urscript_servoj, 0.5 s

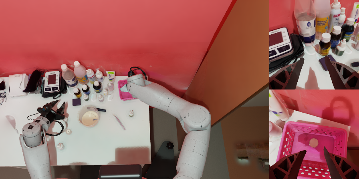R joints -8 -68 -12 -74 127 37 -46, 566 -40 100, 39 9 -92, 27 -96 2, 38. L joints 101 -66 -114 -100 -6 33 -43, 470 357 110, 81 -26 -53, -30 -95 0, 44. Camera 45 -37 1310, 38 -1 -92, -2 -100 1
servoj([-0.1476, -1.1879, -0.2032, -1.2851, 2.2250, 0.6521, -0.8015]) # right
rq_move(136) # right
servoj([1.7632, -1.1521, -1.9877, -1.7385, -0.0996, 0.5763, -0.7474]) # left
rq_move(119) # left

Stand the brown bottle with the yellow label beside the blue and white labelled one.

servoj([-0.1161, -1.1418, -0.1380, -1.3736, 2.2811, 0.6867, -0.8946]) # right
rq_move(135) # right
servoj([1.6619, -1.1997, -1.8771, -1.7225, -0.0561, 0.6212, -0.6726]) # left
rq_move(120) # left
